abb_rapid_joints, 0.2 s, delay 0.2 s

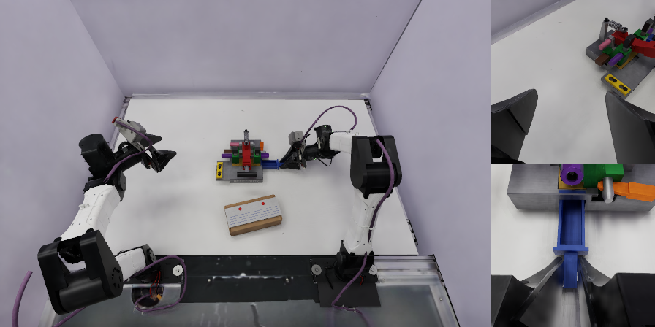R joints 2 124 75 -32 -68 -83, 384 -142 26, 0 93 -37, 100 0 1, 14. L joints 16 69 37 18 61 13, 343 261 207, 70 -70 -14, -71 -71 0, 80. Camera -109 13 853, 51 -1 -86, -1 -100 1
T_ROB_R: MoveAbsJ [2.4,123.6,74.9,-31.9,-68.1,-82.7], vmax, fine, tool0;
T_ROB_R: g_MoveTo 13.8;
T_ROB_L: MoveAbsJ [16.3,69.3,37.1,17.6,61.4,13.2], vmax, fine, tool0;
T_ROB_L: g_MoveTo 80.4;

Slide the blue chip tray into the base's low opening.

T_ROB_R: MoveAbsJ [8.3,122.4,71.4,-16.4,-66.9,-68.1], vmax, fine, tool0;
T_ROB_R: g_MoveTo 0.0;
T_ROB_L: g_MoveTo 80.9;
